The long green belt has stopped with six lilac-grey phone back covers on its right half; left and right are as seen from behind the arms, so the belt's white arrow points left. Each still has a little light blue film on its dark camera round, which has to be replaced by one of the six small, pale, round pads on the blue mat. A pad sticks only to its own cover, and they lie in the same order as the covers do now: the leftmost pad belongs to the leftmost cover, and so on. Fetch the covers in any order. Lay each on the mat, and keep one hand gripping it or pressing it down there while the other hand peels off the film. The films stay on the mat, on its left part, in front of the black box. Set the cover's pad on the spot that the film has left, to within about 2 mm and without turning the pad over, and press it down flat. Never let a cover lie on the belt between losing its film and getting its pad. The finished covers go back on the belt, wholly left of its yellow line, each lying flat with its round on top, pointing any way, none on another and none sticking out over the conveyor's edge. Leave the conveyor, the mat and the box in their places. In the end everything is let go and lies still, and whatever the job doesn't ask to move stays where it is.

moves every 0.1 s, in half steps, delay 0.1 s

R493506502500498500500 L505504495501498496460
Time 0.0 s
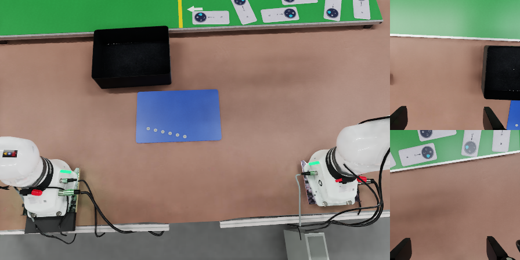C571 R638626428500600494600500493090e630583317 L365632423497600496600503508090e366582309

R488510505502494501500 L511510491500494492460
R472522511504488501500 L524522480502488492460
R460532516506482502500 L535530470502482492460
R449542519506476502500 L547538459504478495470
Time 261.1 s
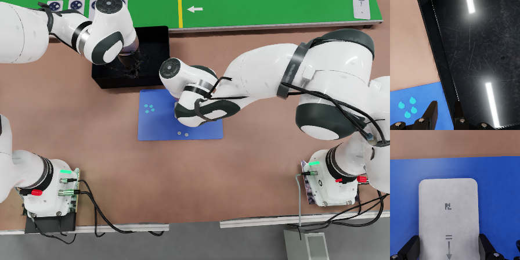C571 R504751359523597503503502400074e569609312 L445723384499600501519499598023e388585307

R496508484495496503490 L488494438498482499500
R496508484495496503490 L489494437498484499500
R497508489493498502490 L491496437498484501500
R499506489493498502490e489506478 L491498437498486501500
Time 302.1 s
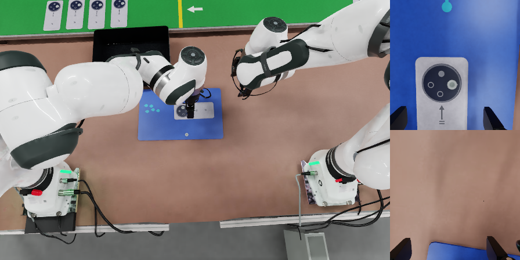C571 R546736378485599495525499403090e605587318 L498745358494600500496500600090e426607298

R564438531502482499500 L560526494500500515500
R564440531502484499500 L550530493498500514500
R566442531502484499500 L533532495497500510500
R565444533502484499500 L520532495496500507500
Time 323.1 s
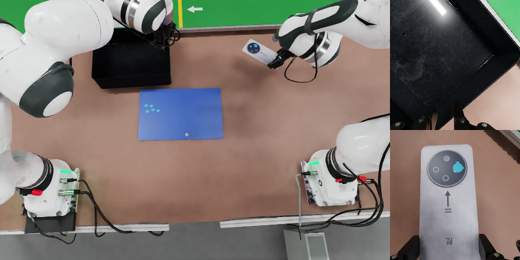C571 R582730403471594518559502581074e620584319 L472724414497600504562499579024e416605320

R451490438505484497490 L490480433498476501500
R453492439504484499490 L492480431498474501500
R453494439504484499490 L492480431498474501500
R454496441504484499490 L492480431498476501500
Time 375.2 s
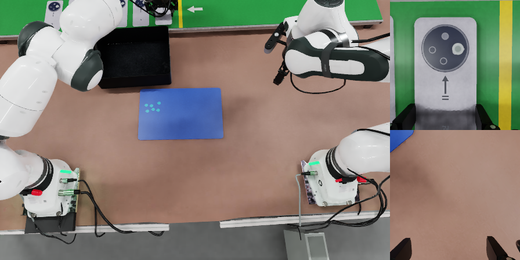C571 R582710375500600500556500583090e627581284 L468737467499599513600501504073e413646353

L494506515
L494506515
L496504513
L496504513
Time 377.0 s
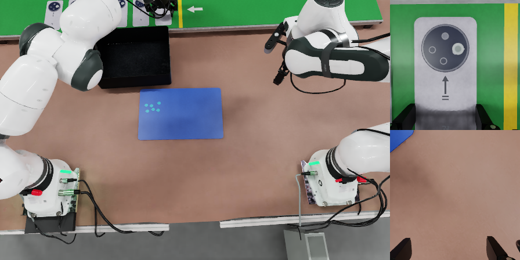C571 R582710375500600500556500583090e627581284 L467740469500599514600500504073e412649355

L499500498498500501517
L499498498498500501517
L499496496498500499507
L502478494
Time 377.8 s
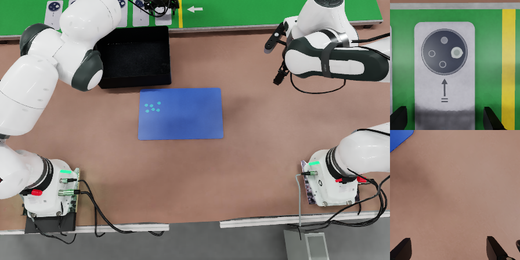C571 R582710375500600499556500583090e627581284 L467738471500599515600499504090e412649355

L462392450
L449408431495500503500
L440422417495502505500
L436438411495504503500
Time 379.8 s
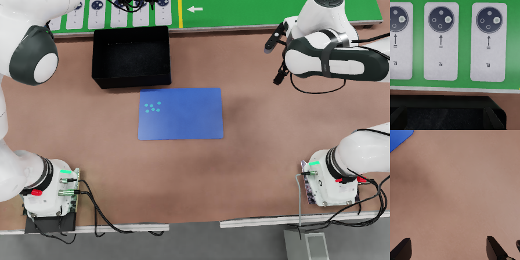C571 R582710375500600499556500583090e627581284 L448709450498599513600501506090e404606335

L480488469501506498500
L481490472
L482492474
L484492475
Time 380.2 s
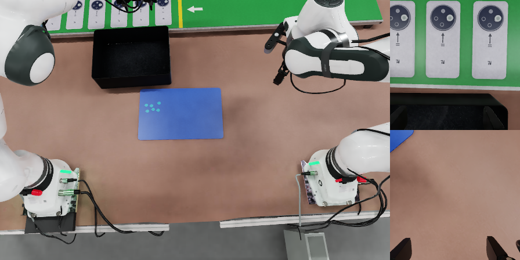C571 R582710375500600499556500583090e627581284 L447709449498599513600501506090e403605334

L484492475
L485496473
L485504473
L486512477
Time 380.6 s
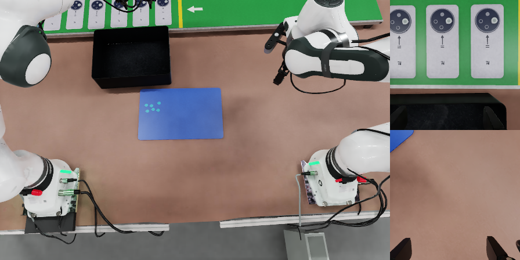C571 R582710375500600499556500583090e627581284 L447706447499599515600500503090e402602332

L490518485
L495516495
L501510502
L505504505
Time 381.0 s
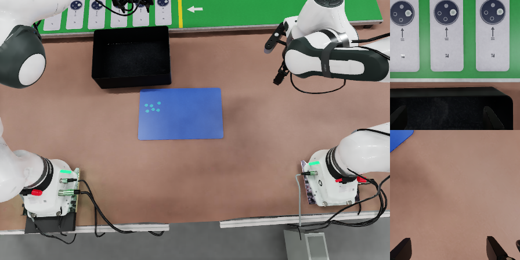C571 R582710375500600499556500583090e627581284 L445707445499599514600501503090e401601331

L506500508
L506500508
L506500508
L506500508
L506500508
L505502505
L503504505
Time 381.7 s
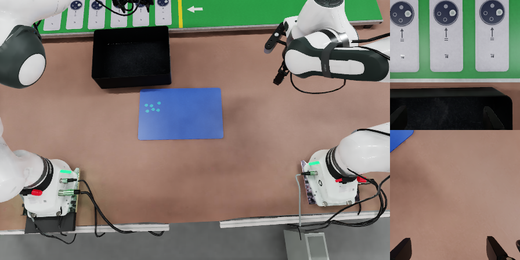C571 R582710375500600499556500583090e627581284 L445707445499599514600500503090e401601331

L501506502
L501506502
hold
hold
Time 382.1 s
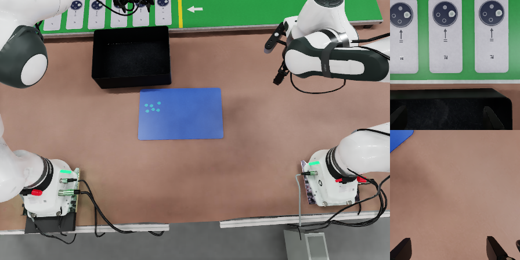C571 R582710375500600499556500583090e627581284 L446708446499599514600501503090e402602331

hold
hold
L497498497
L497498497
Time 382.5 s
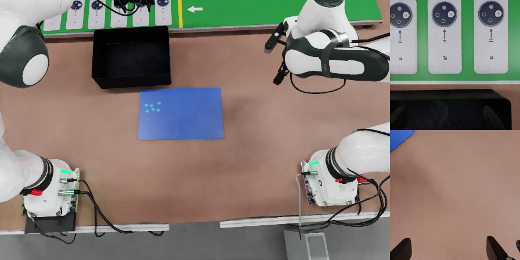C571 R582710375500600499556500583090e627581284 L446708446499599514600501503090e402602331

L499498496
L499498496
L501498496
hold
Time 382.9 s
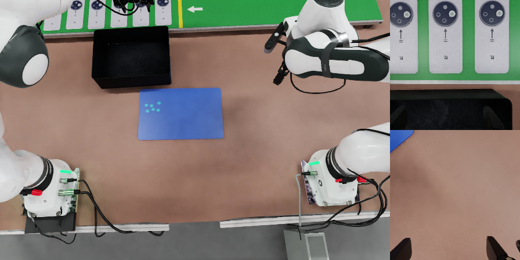C571 R582710375500600499556500583090e627581284 L445708446499599514600501504090e402602331

hold
hold
hold
hold
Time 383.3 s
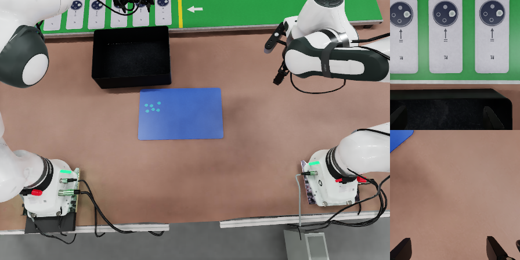C571 R582710375500600499556500583090e627581284 L445708446499599514600501504090e402602331

hold
hold
hold
hold
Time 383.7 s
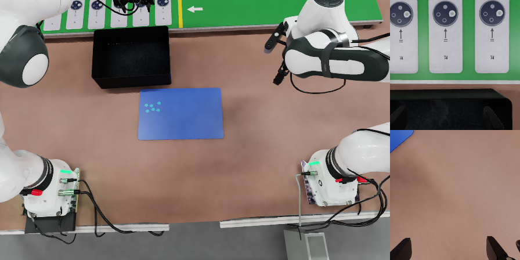C571 R582710375500600499556500583090e627581284 L445708446499599514600501504090e402602331

hold
hold
hold
hold
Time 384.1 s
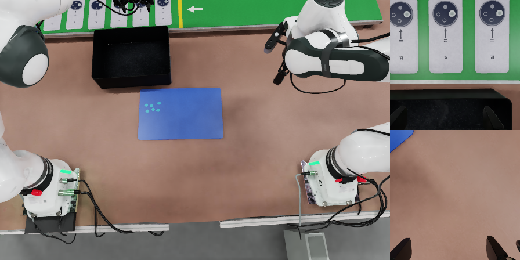C571 R582710375500600499556500583090e627581284 L445708446499599514600501504090e402602331

done
